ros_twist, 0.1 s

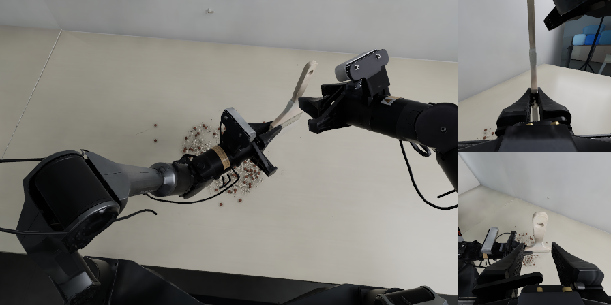R 332 -113 312, 58 60 -56, 64 -75 -13, 52. L 331 -52 189, 65 -75 -12, -76 -65 -1, 11. Camera -24 17 790, 43 3 -90, 9 -100 1

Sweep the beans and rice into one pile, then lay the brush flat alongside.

right_twist: {linear: {x: 0.005, y: -0.002, z: 0.000}, angular: {x: 0.00, y: 0.00, z: 0.00}}
right_gripper: {position: 0.052}
left_twist: {linear: {x: 0.002, y: 0.004, z: 0.000}, angular: {x: 0.00, y: 0.00, z: 0.00}}
left_gripper: {position: 0.000}
